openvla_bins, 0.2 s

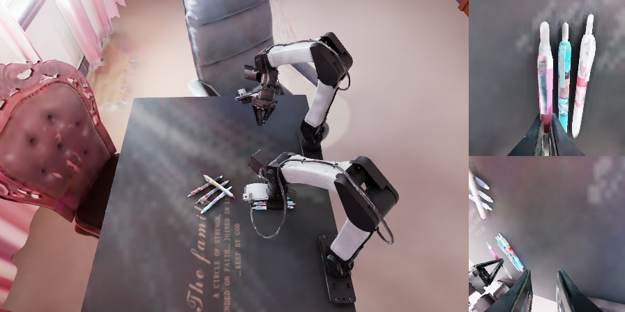R 101 -130 1108, -16 93 33, 46 -22 86, 25. L 133 162 988, 3 54 84, 1 -84 54, 8. Camera 948, 0 -57 -82

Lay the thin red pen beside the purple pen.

128 128 128 128 128 129 67 128 128 128 128 127 129 7
